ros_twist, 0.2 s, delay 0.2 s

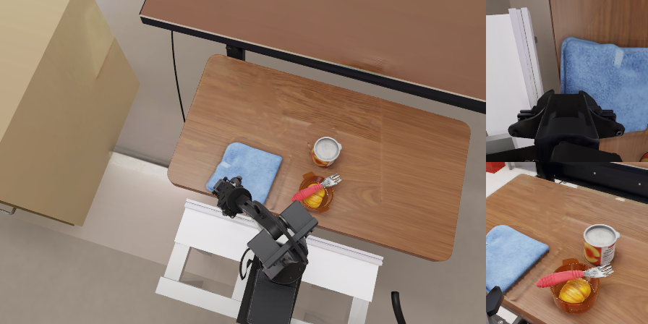R 124 142 27, 14 -1 -99, 98 -14 14, 35. Camera -62 73 1024, 27 7 -96, 23 -97 0

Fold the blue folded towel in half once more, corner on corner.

twist: {linear: {x: 0.004, y: 0.002, z: -0.023}, angular: {x: 0.01, y: -0.01, z: 0.00}}
gripper: {position: 0.034}
